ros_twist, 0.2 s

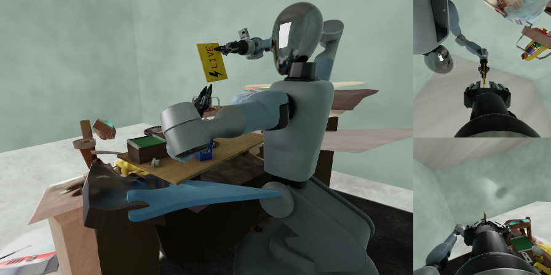R 359 59 1128, 12 99 -9, 94 -14 -30, 5. L 322 149 972, 13 -67 73, 95 -14 -29, 33. Camera -327 901 1052, 63 -72 -29, -75 -66 -1

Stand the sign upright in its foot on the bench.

right_twist: {linear: {x: -0.003, y: 0.001, z: 0.001}, angular: {x: 0.00, y: 0.00, z: 0.00}}
right_gripper: {position: 0.000}
left_twist: {linear: {x: 0.000, y: 0.000, z: 0.000}, angular: {x: 0.00, y: 0.00, z: 0.00}}
left_gripper: {position: 0.032}
